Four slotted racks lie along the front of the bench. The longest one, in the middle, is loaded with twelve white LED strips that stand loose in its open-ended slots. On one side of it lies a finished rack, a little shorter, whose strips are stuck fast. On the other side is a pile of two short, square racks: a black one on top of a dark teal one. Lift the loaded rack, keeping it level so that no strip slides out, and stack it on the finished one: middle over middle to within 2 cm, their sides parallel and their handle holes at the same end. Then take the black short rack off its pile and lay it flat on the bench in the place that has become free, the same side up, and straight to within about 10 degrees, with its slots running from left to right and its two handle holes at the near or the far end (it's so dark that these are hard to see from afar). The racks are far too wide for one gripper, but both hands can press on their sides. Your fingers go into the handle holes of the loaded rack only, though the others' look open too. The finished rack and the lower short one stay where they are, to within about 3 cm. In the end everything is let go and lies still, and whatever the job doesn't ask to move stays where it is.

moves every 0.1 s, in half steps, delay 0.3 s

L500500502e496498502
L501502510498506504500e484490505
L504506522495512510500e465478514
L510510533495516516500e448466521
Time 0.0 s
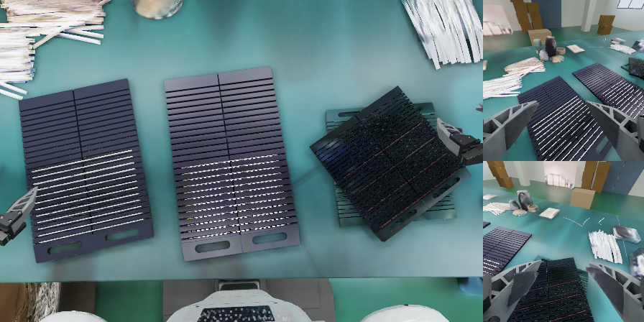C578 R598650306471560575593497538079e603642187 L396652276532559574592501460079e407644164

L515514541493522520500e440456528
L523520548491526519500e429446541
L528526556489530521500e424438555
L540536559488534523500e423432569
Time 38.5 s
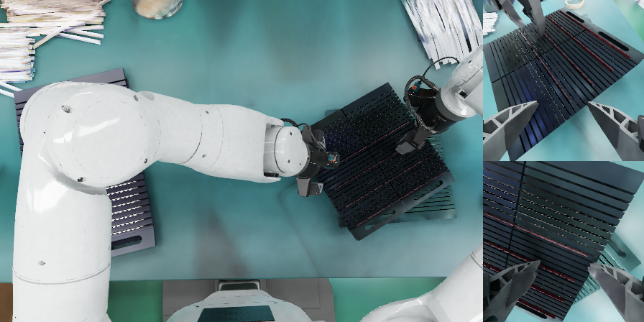C578 R596699307490599488565515574082e585577266 L544699291555584504490511401079e456585279

R448500492498504506500 L481488521504502496500
R448500492498504506500 L481490521502504496500
R452498495498502506500 L485488521502504496500
R452498495498502506500 L485488521504502494500
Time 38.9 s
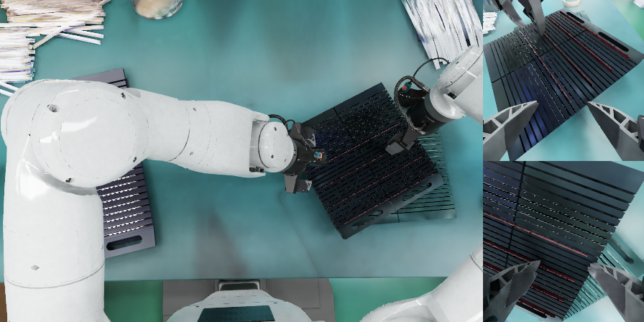C578 R591700306490599488568516572082e584575266 L538699292555584503487512402079e453582278

R452498493498502506500 L483488521504502494500
R448498492498502506500 L481490519502502496500
R448498492498504506500 L481488521502504496500
R448498492498504506500 L481488521504504496500
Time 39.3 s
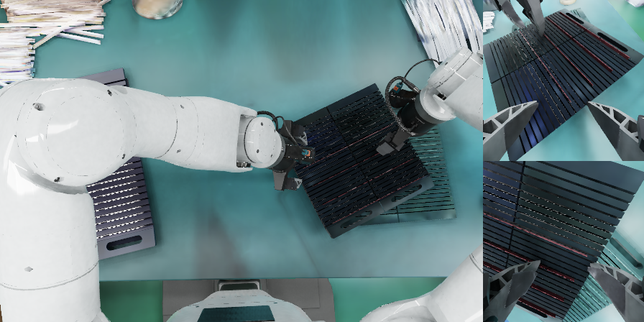C578 R586700306489599488570516570082e583574266 L532699293555584501484511402079e450581278

R448498492500504506500 L481488521504504496500
R446498492498502506500 L481488519502504494500
R452496493498502506500 L485490517502502494500
R452496495 L485490517502502496500
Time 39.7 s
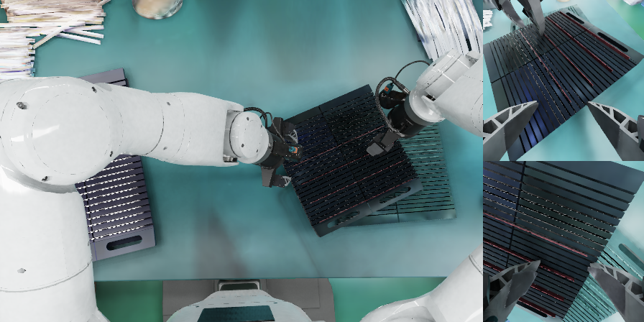C578 R581700305489599489572516567082e582573266 L527700295554584498480511403079e447581278

R451498491498504506500 L483488515
R446498494498504506500 L481488519504504496500
R446498492498504506500 L481490517504504496500
R446498492 L481490517502504496500
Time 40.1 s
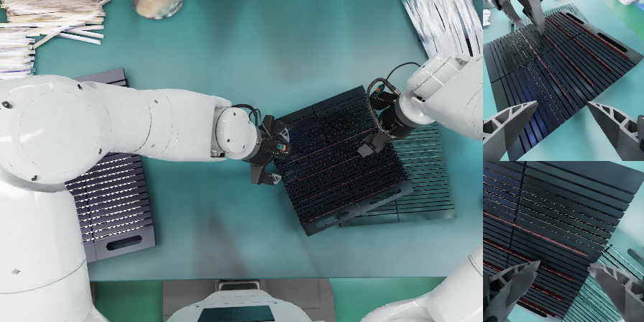C578 R576700305488599489574516565082e581573266 L521700296555584496477511403079e444580278

R447496490498502506500 L481490517502504494500
R448496492500504504500 L481490519502504494500
R452496493 L485490519
R452496493498502506500 L485490519504502496500
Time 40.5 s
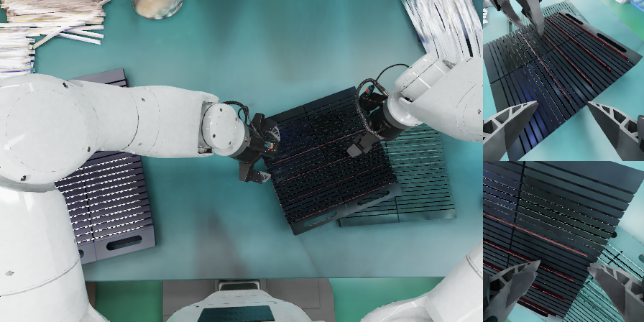C578 R570700304488599489576516563082e580572266 L515700297555584494473511404079e441579277

R450496493498504506500 L483488519504504496500
R446498492498504506500 L481488519
R446498492498502506500 L481490519502504496500
R446496492498502506500 L481490519502504496500
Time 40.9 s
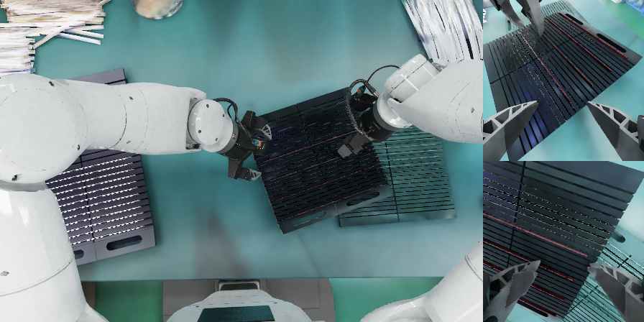C578 R565700304488599490579516560082e578571267 L510700298555583493470511405079e438579277

R447496490498502506500 L481490519
R447496490500504506500 L481490517502504496500
R453498491 L485490515502504496500
R452496493498502504500 L487490517502502496500
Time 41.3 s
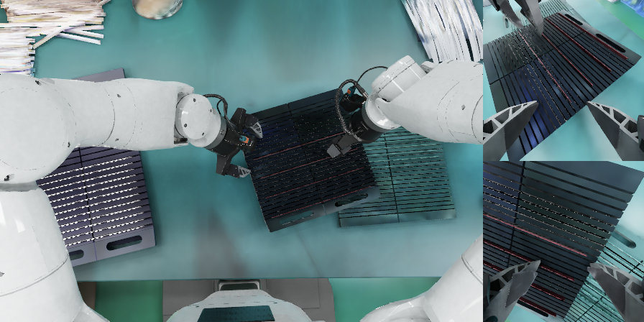C578 R559700303487599491580516557082e577571267 L504701299554584491468511406079e436579277

R448496494 L485490517502504494500
R446496492498502506500 L481490517502504494500
R447498490498504506500 L481492515502504496500
R447498490500504506500 L481492515
